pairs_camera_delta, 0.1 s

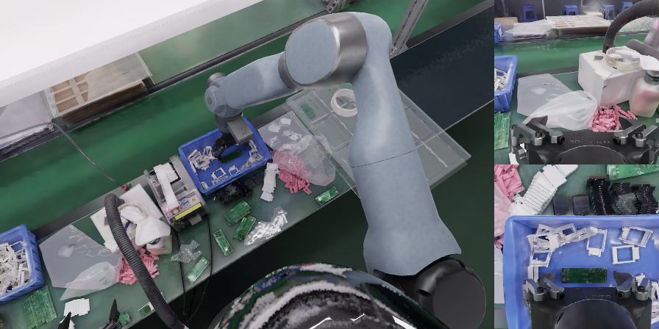R -47 -32 998, 0 44 90, -86 45 -22, 85. L -366 335 728, -21 -48 85, 96 -25 10, 103. Camera 918, 0 -44 -90

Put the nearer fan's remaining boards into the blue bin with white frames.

R: position x=+7 y=-3 z=-46 rotation rx=+0.0 ry=-0.6 rz=-1.7 grip=+1
